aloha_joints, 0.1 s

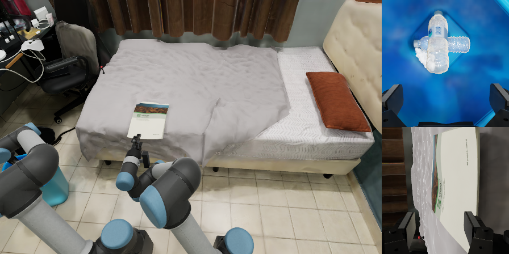R joints -128 -54 106 -213 -139 105, 456 255 552, 97 4 -22, -22 -1 -98, 49. L joints -126 -51 71 -111 -90 76, 321 924 423, 0 0 -100, -38 -93 0, 85. Camera -211 -69 1475, 64 4 -76, 7 -100 0
[-2.195, -0.885, 1.246, -1.931, -1.571, 1.332, 1.00, -2.233, -0.937, 1.852, -3.717, -2.417, 1.826, 0.58]

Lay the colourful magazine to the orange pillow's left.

[-2.195, -0.885, 1.246, -1.931, -1.571, 1.332, 0.99, -2.243, -0.830, 1.816, -3.918, -2.425, 1.727, 0.58]
